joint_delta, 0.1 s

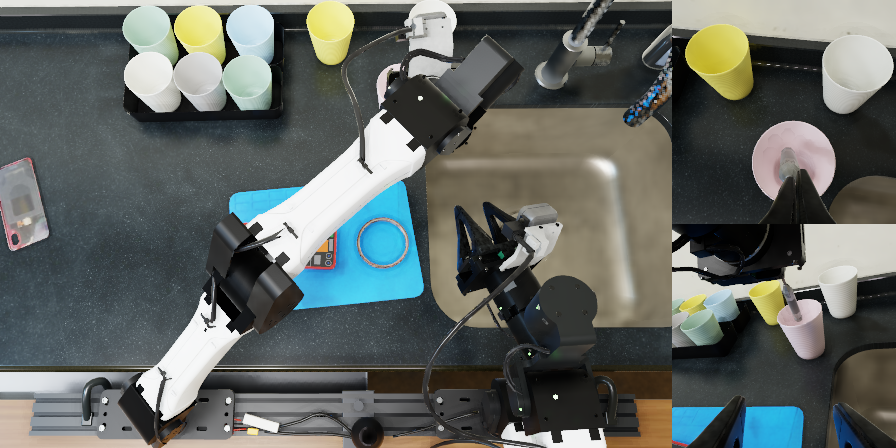R joints 4 23 14 -4 -18 14, 254 -181 195, 90 36 -23, 28 -91 -31, 45. L joints -48 141 143 -59 -38 -39, 463 -116 189, 74 9 -67, 6 -100 -7, 3. Camera 55 -14 887, 26 1 -96, 0 -100 -1

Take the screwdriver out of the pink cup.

R510553548482459563499 L500501588443513482497
